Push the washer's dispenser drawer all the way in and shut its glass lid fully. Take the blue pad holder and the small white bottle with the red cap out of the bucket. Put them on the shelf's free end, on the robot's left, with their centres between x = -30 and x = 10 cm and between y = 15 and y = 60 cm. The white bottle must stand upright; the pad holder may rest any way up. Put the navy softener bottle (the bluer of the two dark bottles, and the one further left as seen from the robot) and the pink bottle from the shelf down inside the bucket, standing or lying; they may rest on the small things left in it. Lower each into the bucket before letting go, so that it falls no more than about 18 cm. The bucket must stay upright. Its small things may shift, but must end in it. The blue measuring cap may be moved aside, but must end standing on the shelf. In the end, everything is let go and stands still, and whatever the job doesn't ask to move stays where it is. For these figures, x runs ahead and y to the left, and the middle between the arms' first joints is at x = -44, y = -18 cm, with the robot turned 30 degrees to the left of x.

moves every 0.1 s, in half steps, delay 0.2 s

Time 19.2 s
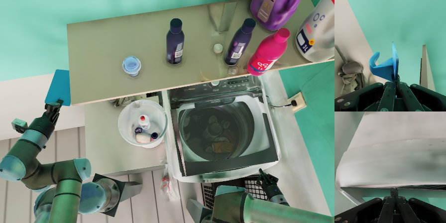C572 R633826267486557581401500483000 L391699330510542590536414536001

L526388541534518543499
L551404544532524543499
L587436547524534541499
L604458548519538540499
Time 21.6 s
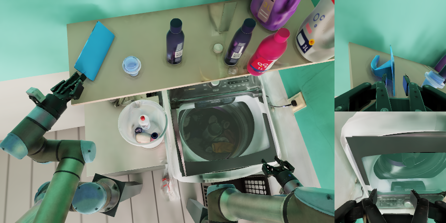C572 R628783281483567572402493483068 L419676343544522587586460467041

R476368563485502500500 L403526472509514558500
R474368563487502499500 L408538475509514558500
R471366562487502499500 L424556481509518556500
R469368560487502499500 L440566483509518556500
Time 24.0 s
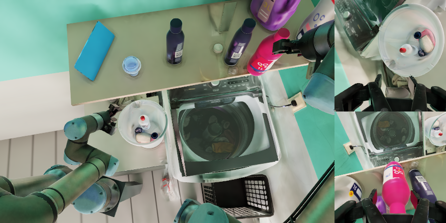C572 R589641346501591543400498507069 L437764334528585544448552432056

R492480515 L564596507501540543500
R495490505 L562596508501540543500
L559598511502540545500
L555600512504542545500
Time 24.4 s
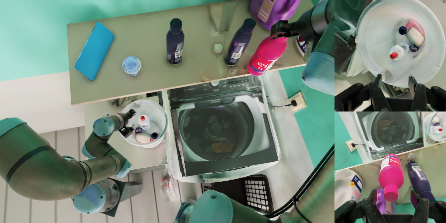C572 R586634351504591542401500510069 L449782335514591539420534450056

L545600515505538540500
L534596518504534536500
L520574520503524528500
L512554515503518520500
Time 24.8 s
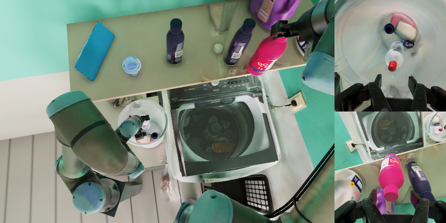C572 R586634351504591542401500510069 L458798337501592539405513471056

L504526507503508510500
L502512501
hold
hold
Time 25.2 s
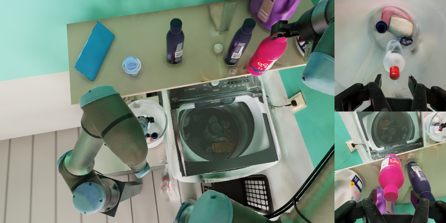C572 R586634351504591542401500510069 L461809340493591542401500483056

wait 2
R504514514 L496518509
R505528526 L495536518
R508540537500500500492 L492552525500500500492
R509544539500498500492 L495556526499502498492
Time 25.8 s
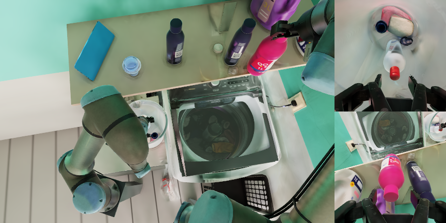C572 R586635352504591542401500510069 L461811341492591542401499483056

R509538533500498500490 L496548522499502498490
R507530525 L495538518
R502516514500500500460 L498518507500500500460
R500508508500500500460 L499508502500500500460
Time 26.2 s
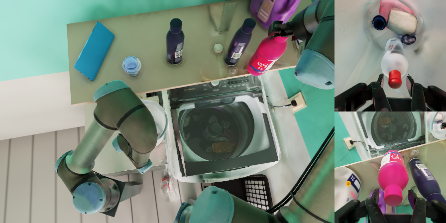C572 R588642358504591542400500509060 L460820345493591542401500484047

R499502502500500500460 L502500499500500500460
R501502502500500500460 L498500501500500500469
R501502502500500500463 L498484501500500500473
R501502502500500500463 L498466501500500500473
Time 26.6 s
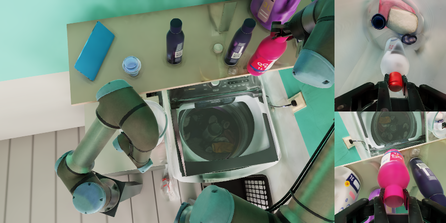C572 R588643359504591542400500509038 L459822346493591542401500484027

R501488502498500501463 L500450500500500500473
R501474502 L500446500
R501468502 L500456500
R500470500 L501466502
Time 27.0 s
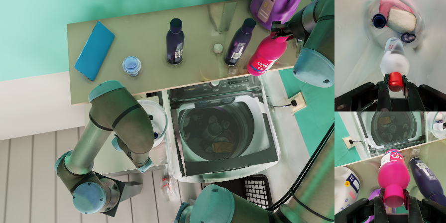C572 R588642359504591541400500509038 L459816346493591542401500484027

R500482500 L500484500
R500490500 L500492500
hold
hold
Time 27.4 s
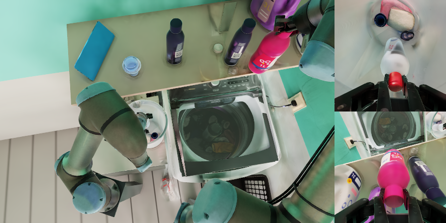C572 R588638359504591541400500509038 L459810346493591542401500484027

R500496500
R500496500
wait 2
L507446494498500499490
L513392486495500497490
L520352476494502493490
L523356469496502493490
L529358461495504491490
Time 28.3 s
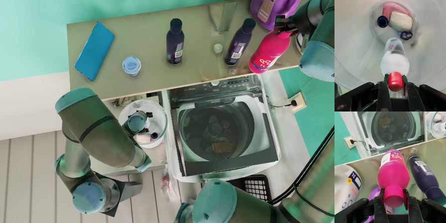C572 R588638359504591541400500509038 L460798344494592540401501484027

L532360456495502491490
L535362453495504489490
L534362451495504489490
L534362451495504489490
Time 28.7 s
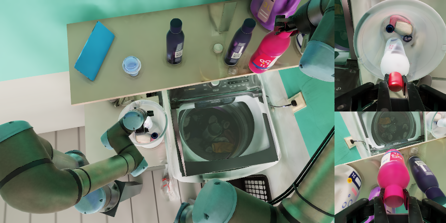C572 R588638359504591541400500509038 L465776338499593537401504486027

L533360452495504489490
L531360454495504489490
L529358455495504489490
L526358460495504489490
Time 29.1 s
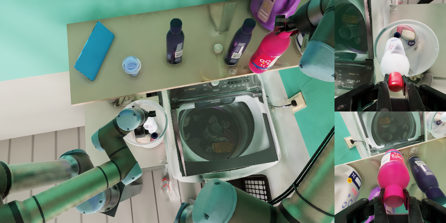C572 R588638359504591541400500509038 L471747328507594534401511488027

L524356465495504489490
L520354474493504489490
L519352478493502489490
L517350487493502489490
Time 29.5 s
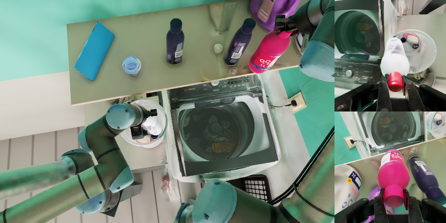C572 R588638359504591541400500509038 L476721321514594530402518490027

L514350490493500489490
L510350499494502491490
L509352504494500493490
L508354514496500493490
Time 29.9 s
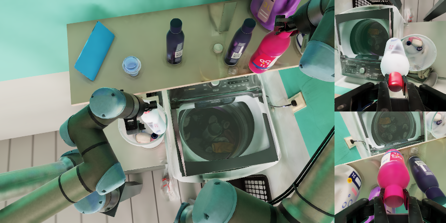C572 R588638359504591541400500509038 L479693318521594526403524490027

L507354519496500493490
L502356531498500492490
L502356539498500494490
L498364554503498495490
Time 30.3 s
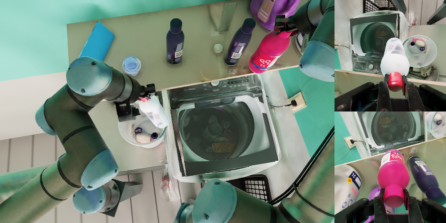C572 R588638359504591541400500509038 L480666321525594524405528490027

L497368567503496497490
L489388590508494500490
L488402607509494504490
L481430627513494509490
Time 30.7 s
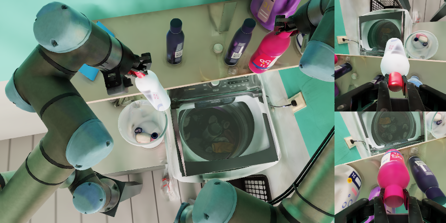C572 R588638359504591541400500509038 L480644329528593525406531489027

L479444636514494513490
L471474645515492517490
L469490645513492519490
L457520640511492526490
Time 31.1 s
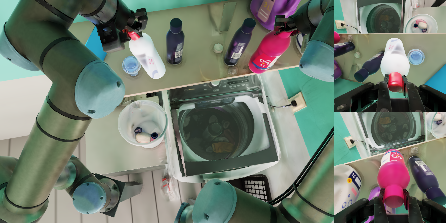C572 R588638359504591541400500509038 L476628354521592534404527488027

L451536633510494528490
L452560604505496532490
L459566579502496531490
L476560542499498521490
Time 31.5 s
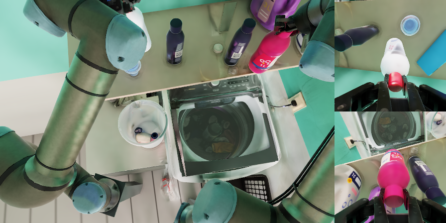C572 R588638359504591541400500509038 L469631379505591541402512485027

L487552522499498513490
L496528507
L496508501
hold
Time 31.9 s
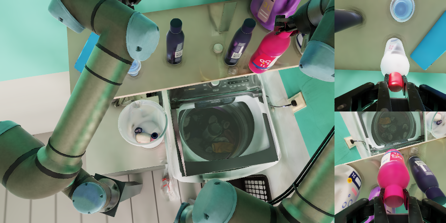C572 R588638359504591541400500509038 L465642387493591541401500483027

hold
R466484459499504498490 L500498500500500500534
R432468419497510497490 L500498500500500500534
R402478390495512497490 L500498500500500500534
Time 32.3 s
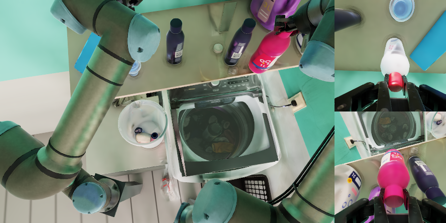C572 R587637359504591541400500510038 L464642387492591541401499483027

R400498392493512498490 L500502500500500500527
R395540404491512498490 L502478491500500500514
R396558416493512498490 L503458481
R398590437494510502490 L516436467500508500507
